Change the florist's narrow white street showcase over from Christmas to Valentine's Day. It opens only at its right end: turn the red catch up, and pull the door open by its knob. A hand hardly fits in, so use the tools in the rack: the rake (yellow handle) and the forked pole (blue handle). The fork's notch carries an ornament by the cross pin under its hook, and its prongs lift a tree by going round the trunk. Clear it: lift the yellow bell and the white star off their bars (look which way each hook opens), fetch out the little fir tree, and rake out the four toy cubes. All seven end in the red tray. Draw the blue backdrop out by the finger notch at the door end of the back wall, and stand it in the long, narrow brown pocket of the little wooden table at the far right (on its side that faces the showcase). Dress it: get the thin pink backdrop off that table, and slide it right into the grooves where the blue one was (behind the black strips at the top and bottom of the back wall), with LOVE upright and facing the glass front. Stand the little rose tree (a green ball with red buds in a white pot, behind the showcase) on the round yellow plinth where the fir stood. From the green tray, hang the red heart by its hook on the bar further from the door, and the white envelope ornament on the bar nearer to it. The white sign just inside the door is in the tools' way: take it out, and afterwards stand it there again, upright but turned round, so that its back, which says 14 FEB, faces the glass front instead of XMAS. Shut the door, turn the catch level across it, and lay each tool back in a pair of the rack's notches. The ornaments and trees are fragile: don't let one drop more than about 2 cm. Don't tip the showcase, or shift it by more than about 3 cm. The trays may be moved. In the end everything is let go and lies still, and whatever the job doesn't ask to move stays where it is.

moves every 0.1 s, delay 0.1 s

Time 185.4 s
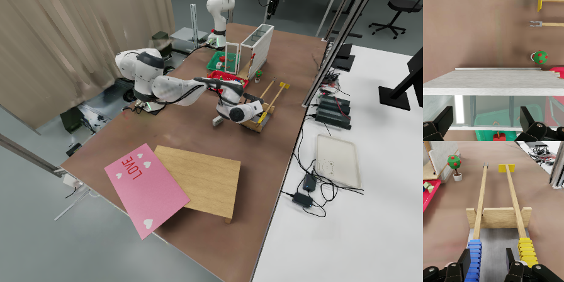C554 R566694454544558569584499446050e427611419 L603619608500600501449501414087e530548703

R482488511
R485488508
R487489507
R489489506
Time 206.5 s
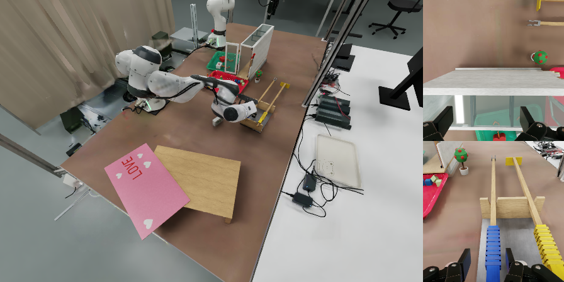C554 R559696454543560568584500446050e424606419 L603619608500600501449501414087e530548703

R511489508503500498500
R510491507503500499500
R507495505
R504498503
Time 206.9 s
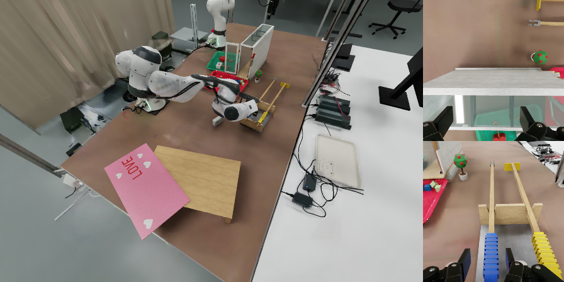C554 R562694456545557569584500446050e425606419 L603619608500600501449501414087e530548703

R502500502
hold
hold
R498501499
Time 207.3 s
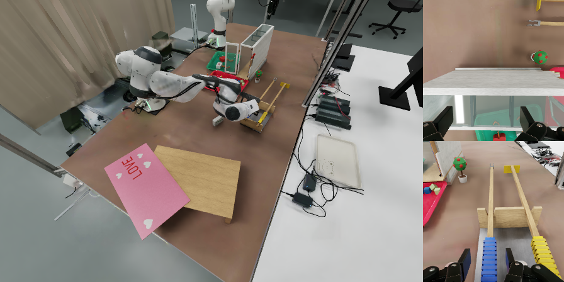C554 R563693456544557569584500446050e425606419 L603619608500600501449501414087e530548703

R498501499
R498501500
R498502500
R498502500
R498502500
R498501500
R499501500
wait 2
R503509506
R508516512
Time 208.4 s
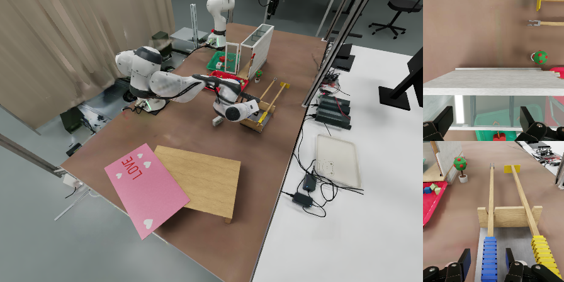C554 R562694456544557570584501446050e426607419 L603619608500600501449501414087e530548703

R513523517
R518526519
R520524515
R519520511499502498500
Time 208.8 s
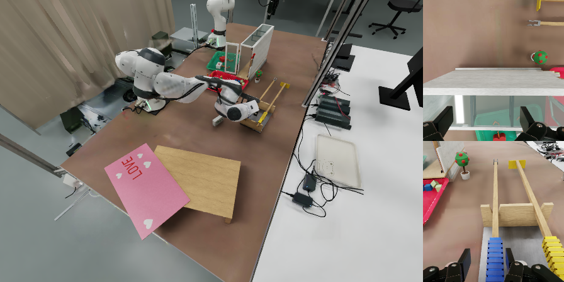C554 R563699462542557570585502448050e429609420 L603619608500600501449501414087e530548703

R515513504499502497500
R512507499499502497500
R509503496499502498500
R508502495499502498500
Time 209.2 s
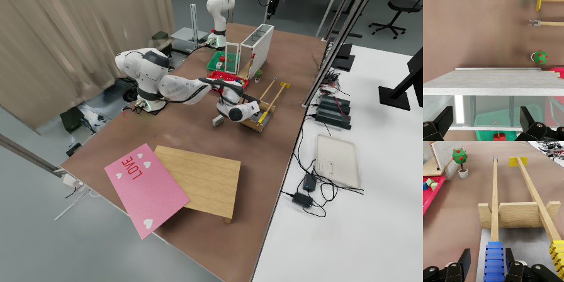C554 R566703465542557570585502447050e432612421 L603619608500600501449501414087e530548703

R507501496
R507501497
R506501498499501498460
R505501499499501499460
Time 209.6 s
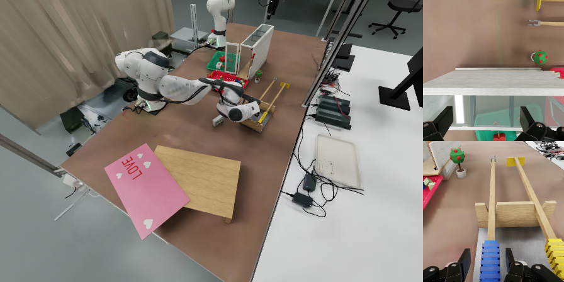C554 R567703464544557570584501446047e432612421 L603619608500600501449501414087e530548703

R503501500500500499460
R502500500500500500463
R500500500500500500472
R500500499500500500476
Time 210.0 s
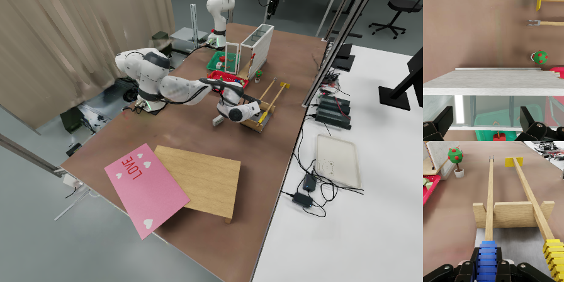C554 R567703464544557569584500446024e433613421 L603619608500600501449501414087e530548703

R500500499500500500476
R500500499500500500476
hold
hold
hold
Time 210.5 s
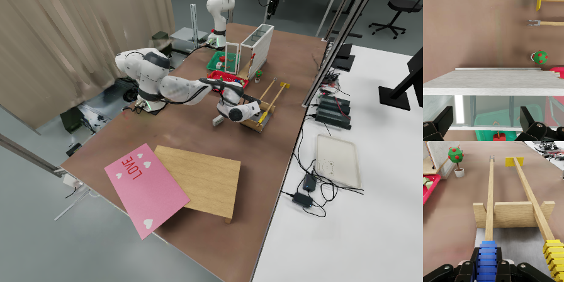C554 R567704464544557569584500446024e432612421 L603619608500600501449501414087e530548703

hold
R499486500
R498472500501501501490
R496458499
R493446499502501502490
R478447480
R463453464499499502490
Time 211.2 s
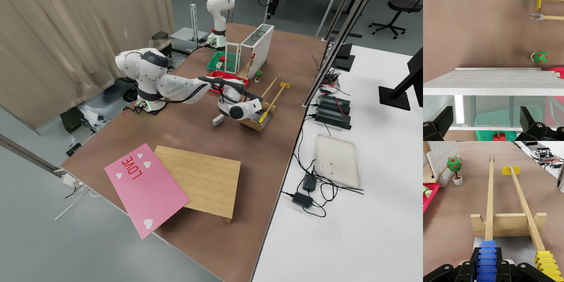C554 R570696463546555569584499445024e430611420 L603619608500600501449501414087e530548703

R441466457498498503490
R425477458498497504490
R413486472498495504490
R407491485497494504490
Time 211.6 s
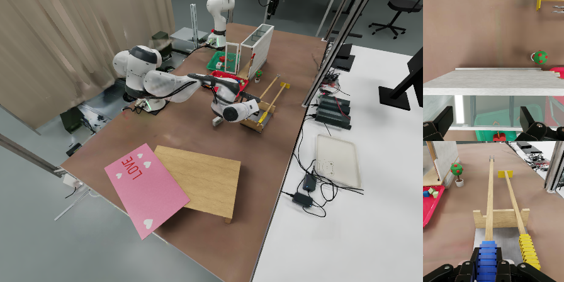C554 R559687447547556568583499444024e419604417 L603619608500600501449501414087e530548703

R406493495497493504490
R405494500496493504490
R418507505496494504490
R431521509496494504490
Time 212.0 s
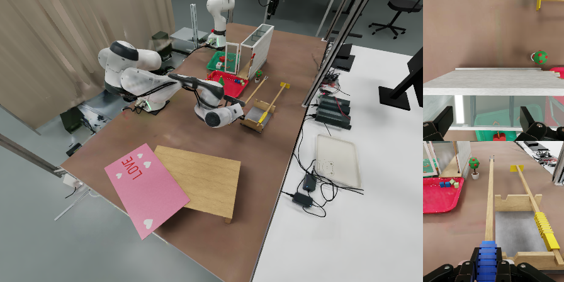C554 R534686439545557569585498447024e401598415 L603619608500600501449501414087e530548703

R454536516497495504490
R473546519498496503490
R493546528498497502490
R507542535
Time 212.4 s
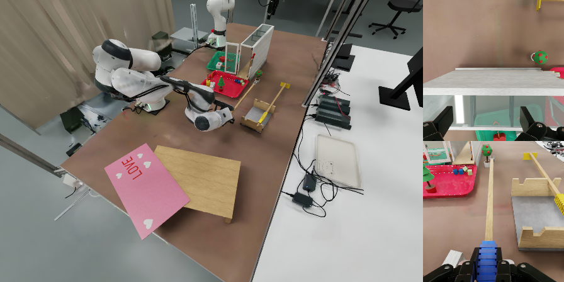C554 R524697441541559569586500449024e397598414 L603619608500600501449501414087e530548703

R514527539
R515515539
R510506531
R505502523
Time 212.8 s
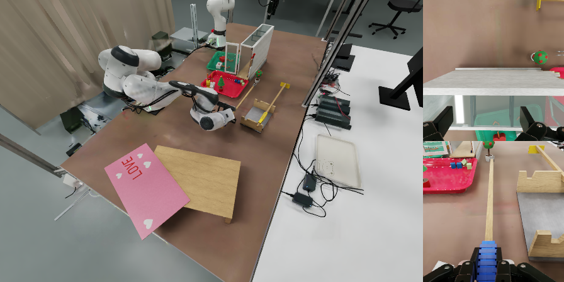C554 R530704450541559570587499450024e402602413 L603619608500600501449501414087e530548703

R500501516
R497500513
R495500510501501503490
R494500508501501503490
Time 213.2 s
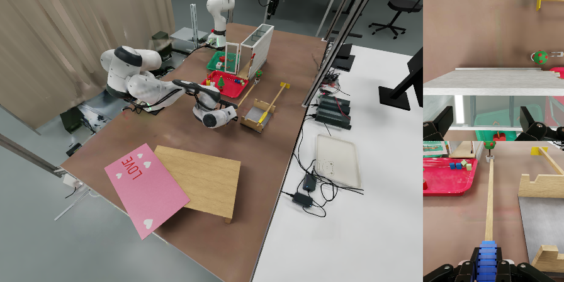C554 R532705454541559569587497451024e405603414 L603619608500600501449501414087e530548703

R494500507501501503490
R494500507501501503490
R494500507501501503490
R494500507501501503490
R494500506
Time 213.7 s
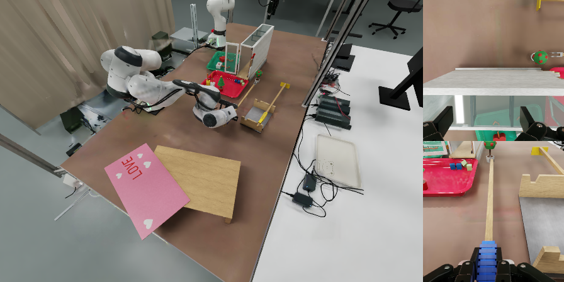C554 R532705455541559570587498451024e405603414 L603619608500600501449501414087e530548703

R495499504
R496499501
R496499499
R497499498
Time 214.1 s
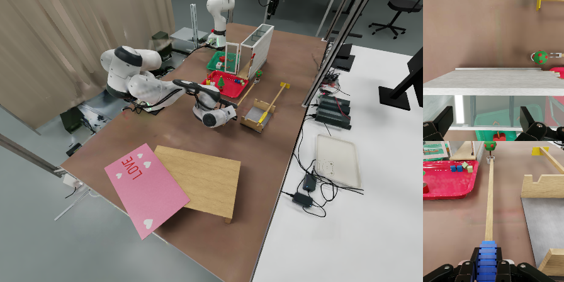C554 R531705456541558570587500450024e405602414 L603619608500600501449501414087e530548703

R497499498
R498499499
hold
hold
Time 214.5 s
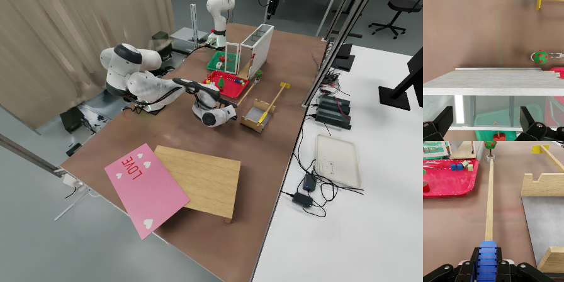C554 R530704456540560569587500450024e405600414 L603619608500600501449501414087e530548703

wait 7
R503499504
R505497509
R507496513
R508495515
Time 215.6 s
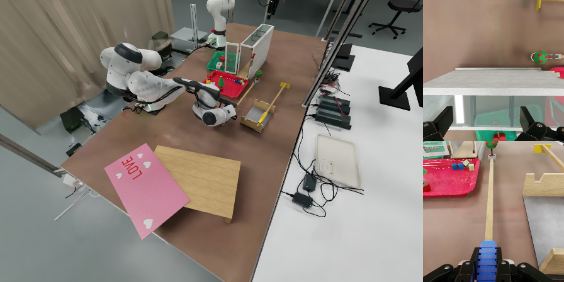C554 R531705457539560570587500451024e406600415 L603619608500600501449501414087e530548703

R508495515
R508494513
R507494511
R506494509
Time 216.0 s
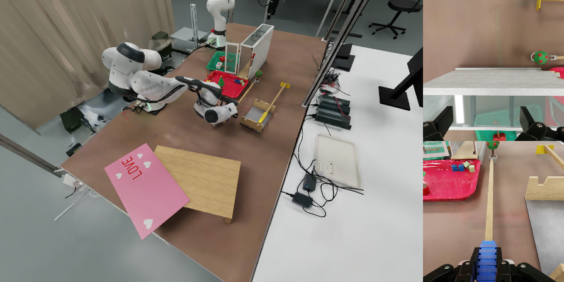C554 R532705461539560570587500451024e408600415 L603619608500600501449501414087e530548703

R504495506
R503495503
R503495502
R502495501
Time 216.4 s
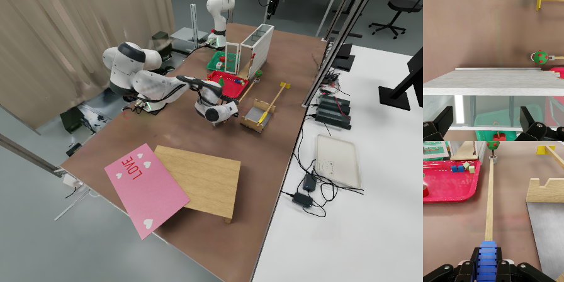C554 R533705462539560570587500451024e409600415 L603619608500600501449501414087e530548703

R502495502
R501496501
R500497501
R499498500
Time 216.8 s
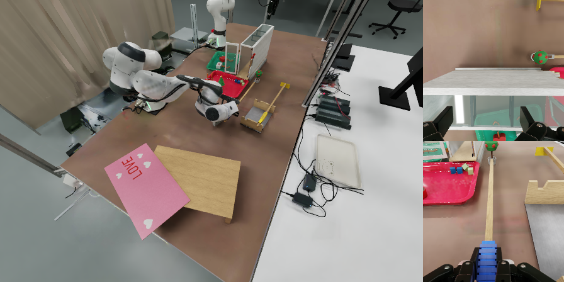C554 R534704463539560569587500450024e409600415 L603619608500600501449501414087e530548703

R498499499
R498499499
hold
hold
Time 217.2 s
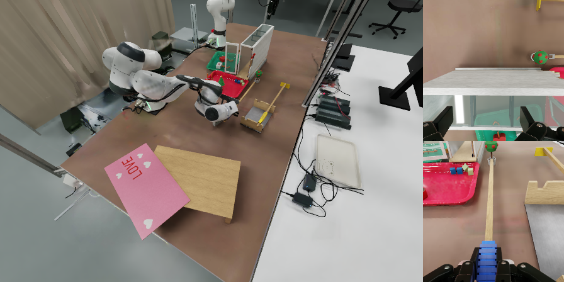C554 R534703463540560569587500450024e408600415 L603619608500600501449501414087e530548703

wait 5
R502501502
R503501504
R504501506
R505501507
R506501507
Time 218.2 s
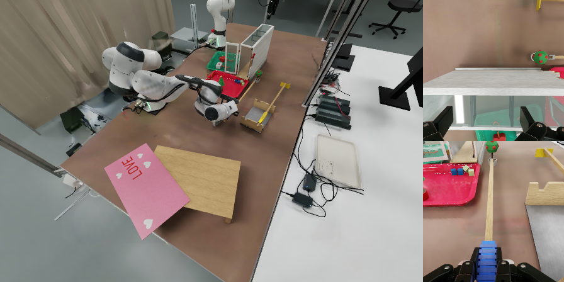C554 R533703464540560570587500450024e408600415 L603619608500600501449501414087e530548703

R506502507
R506502505
R505502504
R505502502
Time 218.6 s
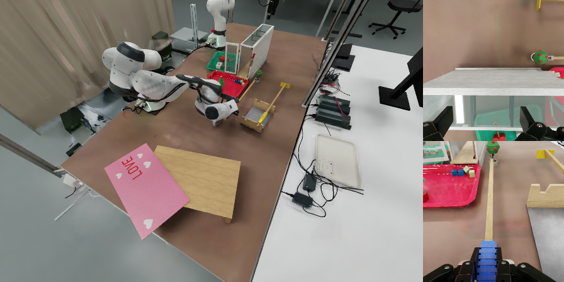C554 R534703465540559570587500451024e408600415 L603619608500600501449501414087e530548703

R504502501
R504503501
R504503501
R504502501
R503502501
R502502500
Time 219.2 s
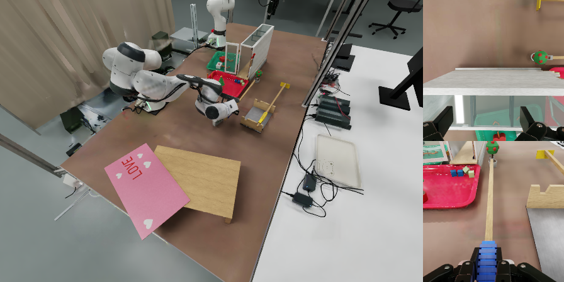C554 R534703466540559570587500450024e409600415 L603619608500600501449501414087e530548703

R501502498
R501502497
R500502497
R500502498
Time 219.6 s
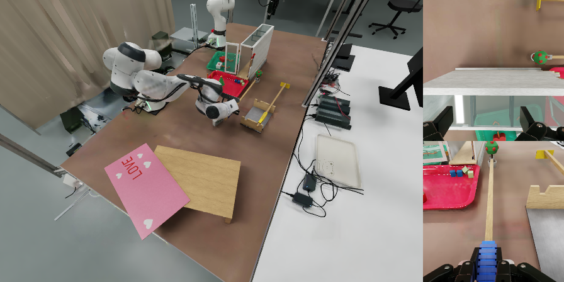C554 R535703466540559570587500450024e409600415 L603619608500600501449501414087e530548703

R499502500
hold
hold
hold
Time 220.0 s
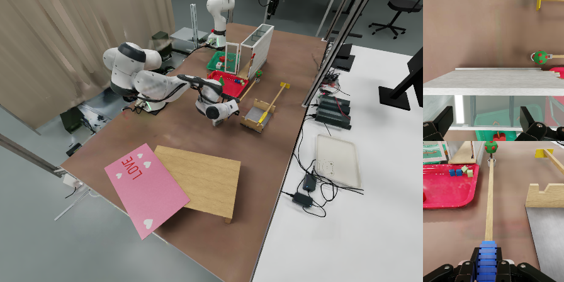C554 R535703465540560570587500450024e410600415 L603619608500600501449501414087e530548703

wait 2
R501500502
R502500505
R504500507
R505500509
R506500509
R507500509
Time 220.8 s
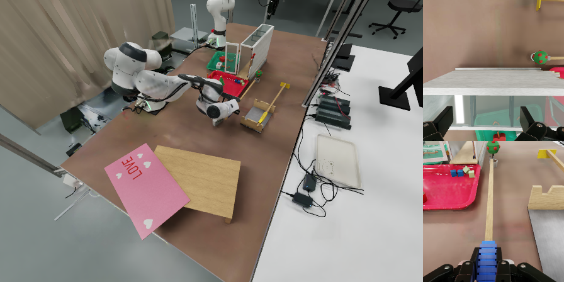C554 R536703468539560570587500451024e411600416 L603619608500600501449501414087e530548703

R508500511
R509500512
R509500512
R509499512
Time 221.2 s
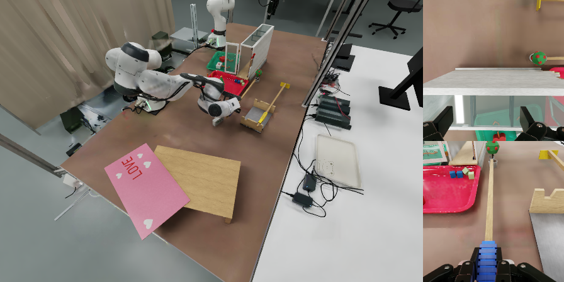C554 R537703471539560570587500451024e413601416 L603619608500600501449501414087e530548703

R508499509
R507499507
R505499504
R503499502
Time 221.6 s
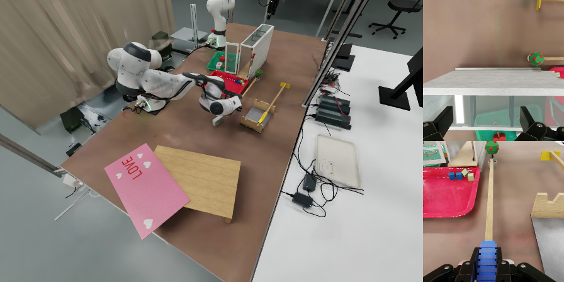C554 R539703474539560570587500451024e415601417 L603619608500600501449501414087e530548703

R502499500
R502499500
R502499499
R502499499
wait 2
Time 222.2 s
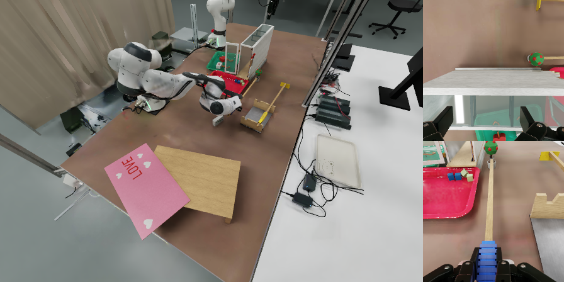C554 R540703474539560570587500451024e415601417 L603619608500600501449501414087e530548703

hold
hold
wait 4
R496493501500499501490 L484503509500499500500
R493487501 L467506518500498500500
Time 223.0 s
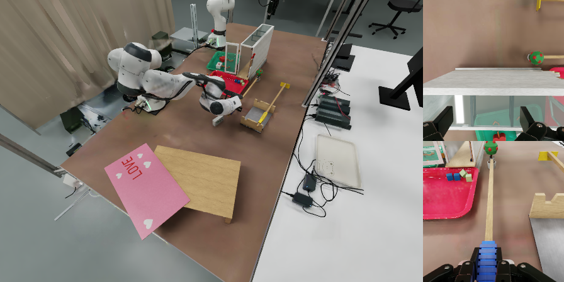C554 R540703474540560570587500450024e415601417 L603619608500600501449501414087e529548704

R493483501 L447509528500496501500
R492481500 L435510537500496500500
R490478498 L429511542500496499500
R488476497498498502490 L428513545499496498500
